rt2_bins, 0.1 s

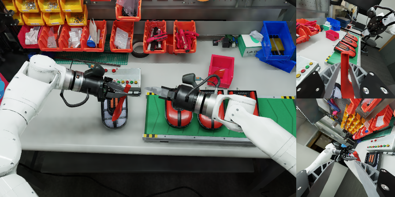R 485 -4 275, 40 92 -7, 48 -27 -83, 51. L 539 96 198, 4 -87 -48, -95 -18 25, 19. Camera -9 -12 965, 56 2 -83, -2 -100 -4

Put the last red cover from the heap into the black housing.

0 128 128 128 128 128 128 98 128 124 133 119 138 133 245
